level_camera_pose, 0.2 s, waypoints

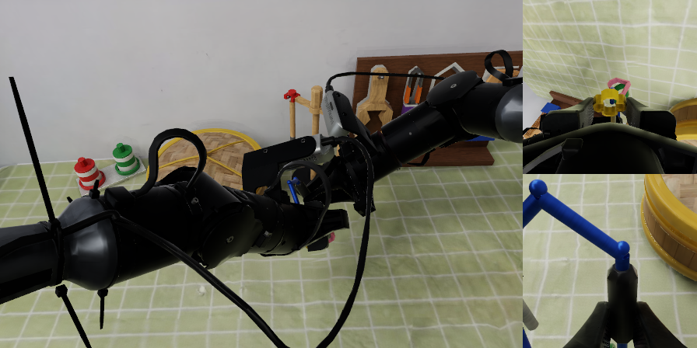R 48 407 367, -78 63 -3, -2 3 100, 12. L 35 395 294, 45 76 47, -89 41 18, 37. Camera 539, -5 70 71, 100 7 0
R512602342422563497498503600012 L509599323545576547411541518037

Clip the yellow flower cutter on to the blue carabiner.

R512602342422563497498503600000 L509599326545576548411541519026
